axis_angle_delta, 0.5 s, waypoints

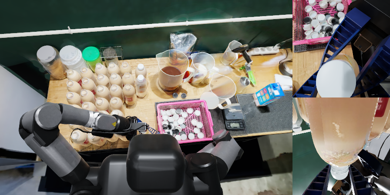R 232 7 225, 70 69 20, -70 71 -2, 37. L 235 15 167, -2 -61 -80, -100 4 0, 70. Camera 37 -1 1144, 38 -1 -92, -2 -100 0

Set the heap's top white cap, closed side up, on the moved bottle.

right position: -0.2 -0.1 -0.9; rotation: -0.74 -0.14 0.65 0.1; gripper: 3.3
left position: 0.0 0.0 0.0; gripper: 3.0
